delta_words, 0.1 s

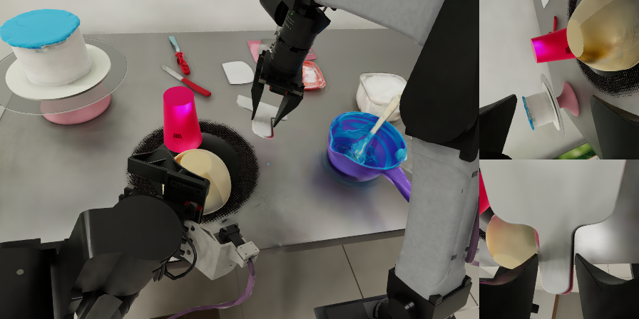R 80 376 405, -17 98 1, 97 17 -17, 42. L -86 350 227, 28 39 88, -14 92 -36, 87. Camera 502, 6 79 61, 100 -8 0

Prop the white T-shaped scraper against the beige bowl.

R left 37 up 19 near 15 tipnear 5 cw 7 tipleft 4 close 21 L right 3 up 7 away 3 tipright 1 open 1
